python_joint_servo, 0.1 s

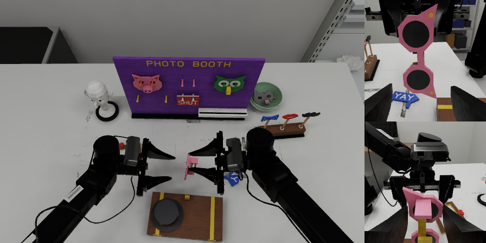R joints 28 79 60 -1 -61 -14, 251 -17 253, 5 99 -12, 100 -5 -1, 38. L joints -20 74 45 15 70 17, 249 48 207, -3 -99 -10, -100 3 0, 58. Camera 5 0 908, 49 1 -87, 1 -100 -1
right.servo_j([0.483, 1.376, 1.046, -0.010, -1.067, -0.239])
right.gripper.move(0.038)
left.servo_j([-0.353, 1.299, 0.788, 0.265, 1.218, 0.302])
left.gripper.move(0.058)

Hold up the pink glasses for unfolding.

right.servo_j([0.475, 1.360, 1.046, 0.006, -1.110, -0.243])
right.gripper.move(0.000)
left.gripper.move(0.057)
